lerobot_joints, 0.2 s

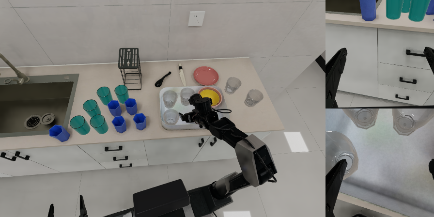R joints 12 91 -63 14 -6 4, 378 -279 123, 75 7 -65, 10 -100 1, 105. L joints 0 0 0 -1 1 0, 126 341 86, 100 1 -2, 1 -100 1, 106. Camera -3 -3 869, 49 -16 -85, -28 -96 2
{"right_j1.pos": 12.3, "right_j2.pos": 90.8, "right_j3.pos": -62.9, "right_j4.pos": 13.7, "right_j5.pos": -6.4, "right_j6.pos": 3.8, "right_grip.pos": 99, "left_j1.pos": 0.3, "left_j2.pos": -0.1, "left_j3.pos": -0.1, "left_j4.pos": -0.9, "left_j5.pos": 1.5, "left_j6.pos": 0.0, "left_grip.pos": 100}

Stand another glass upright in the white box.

{"right_j1.pos": 7.0, "right_j2.pos": 89.1, "right_j3.pos": -61.0, "right_j4.pos": 12.7, "right_j5.pos": -5.4, "right_j6.pos": 2.8, "right_grip.pos": 100, "left_j1.pos": 0.3, "left_j2.pos": -0.1, "left_j3.pos": -0.1, "left_j4.pos": -0.9, "left_j5.pos": 1.5, "left_j6.pos": 0.0, "left_grip.pos": 100}
